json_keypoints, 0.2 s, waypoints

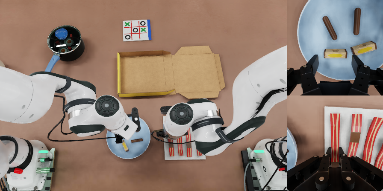R 84 -90 27, 0 0 -100, 6 -100 0, 19. L 105 134 56, 0 1 -100, -99 -14 0, 65. Camera -108 16 1032, 36 1 -93, 0 -100 -1
{"right": {"points": [84.5, -90.4, 147.0, 82.8, -70.8, 27.0, 85.2, -110.2, 27.0]}, "left": {"points": [105.2, 133.7, 175.9, 62.8, 128.4, 55.9, 147.3, 140.5, 55.9]}}

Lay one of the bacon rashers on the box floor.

{"right": {"points": [85.4, -92.7, 149.2, 84.3, -82.6, 29.2, 85.5, -102.9, 29.2]}, "left": {"points": [105.3, 133.8, 176.0, 63.1, 128.4, 56.1, 147.1, 140.6, 56.0]}}
